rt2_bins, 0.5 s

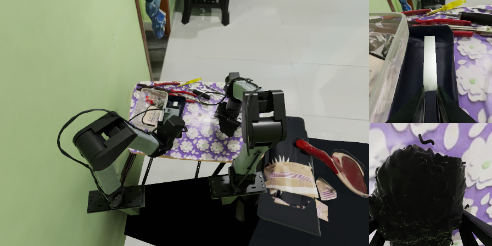R 263 -250 22, -1 0 -100, -52 -85 1, 83. L 299 -8 27, 81 -17 -56, -23 -97 -4, 17. Camera -184 -27 875, 48 -3 -88, -11 -99 -2

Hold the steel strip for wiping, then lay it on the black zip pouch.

0 128 128 128 128 128 128 143 127 128 128 128 128 129 255
